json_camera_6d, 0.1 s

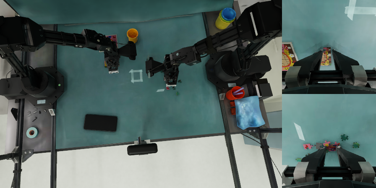R 142 -95 886, 2 21 98, -3 -98 21, 23. L -141 -160 901, 0 22 98, 11 97 -22, 23. Camera 861, -1 -21 -98
{"right": {"position": [0.142, -0.095, 0.886], "rotation": [-0.999, 0.036, 0.010, -0.033, -0.977, 0.211], "gripper": 0.023}, "left": {"position": [-0.141, -0.160, 0.901], "rotation": [0.994, -0.107, 0.029, 0.111, 0.969, -0.220], "gripper": 0.023}}

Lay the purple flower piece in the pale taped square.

{"right": {"position": [0.140, -0.098, 0.868], "rotation": [-0.999, 0.033, -0.003, -0.033, -0.977, 0.212], "gripper": 0.019}, "left": {"position": [-0.159, -0.165, 0.886], "rotation": [0.987, -0.159, -0.010, 0.153, 0.966, -0.210], "gripper": 0.023}}
